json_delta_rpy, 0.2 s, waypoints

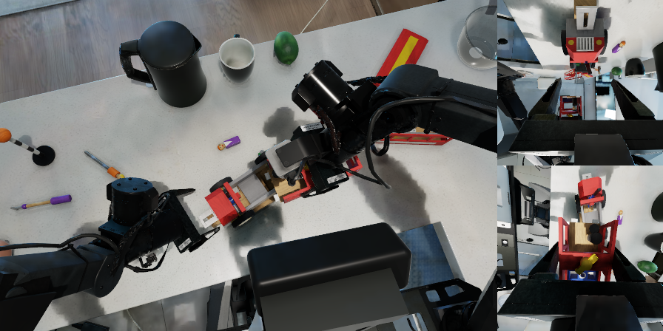R 297 -61 248, -6 38 -92, 98 19 1, 76. L 272 124 160, 28 -63 -73, 92 39 1, 85. Camera 169 52 816, 26 -5 -96, -18 -98 0

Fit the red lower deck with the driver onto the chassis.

{"right": {"position": {"x": 2.8, "y": 20.8, "z": -12.5}, "rotation": {"roll": -0.8, "pitch": -0.2, "yaw": 5.7}, "grip": 0.34}, "left": {"position": {"x": -0.1, "y": -0.2, "z": 0.0}}}
